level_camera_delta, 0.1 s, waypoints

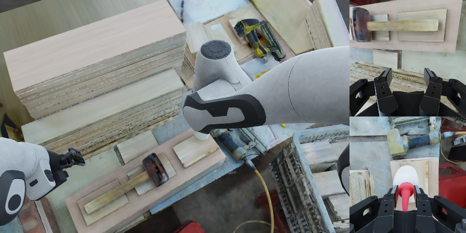R 94 834 441, 0 100 0, 45 0 -89, 26. L -303 828 266, 27 94 22, -81 34 -47, 55. Camera 1097, 0 88 47, 100 0 0

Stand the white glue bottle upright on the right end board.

R491500481500499500474 L500500500500500500501
